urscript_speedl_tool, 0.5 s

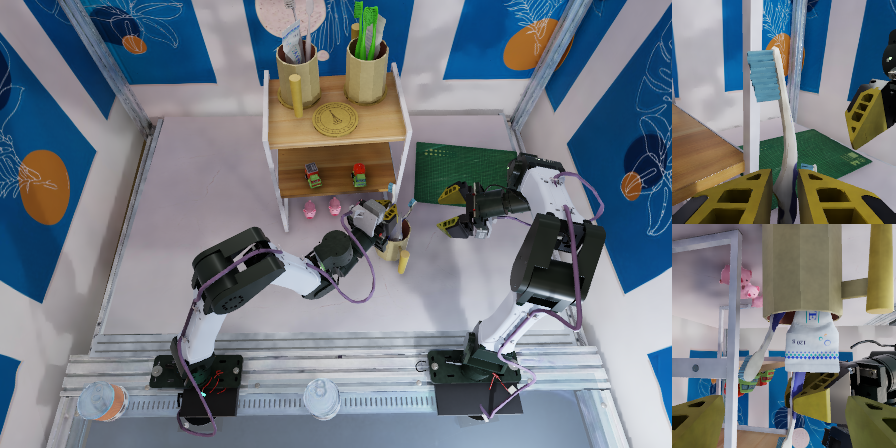R 242 785 480, -83 54 14, -17 -1 -99, 62. L 114 768 483, 66 -13 74, 74 -8 -67, 11. Camera 960, -1 87 50, 100 1 0

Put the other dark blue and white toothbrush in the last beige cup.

speedl(in_tool([0.000, 0.000, 0.000, 0.00, 0.00, 0.00]), a=5) # right
rq_move(86) # right
speedl(in_tool([-0.037, -0.002, -0.002, 0.00, -0.03, 0.00]), a=5) # left
rq_move(255) # left
